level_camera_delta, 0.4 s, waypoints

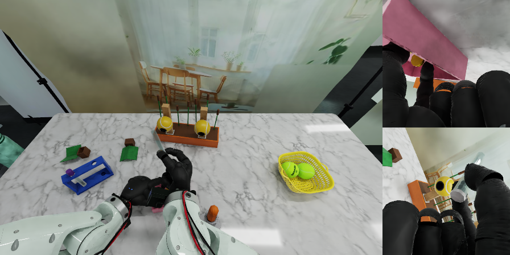R -82 384 266, -47 -48 74, -20 -76 -62, 11, tips 11 -130 195, 5 -153 185, -10 -130 105, 7 -131 92, 23 -123 99. L -108 589 211, 64 77 0, 1 0 100, 32, tips -26 123 207, -33 170 191, -21 130 100, -12 126 85, 11 123 92. Camera 611, 0 74 68, 100 0 0

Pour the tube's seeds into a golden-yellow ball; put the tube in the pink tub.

R495509507494502509489t500500500i500500500 L500500500500500500503t500500500i500500500l500500500
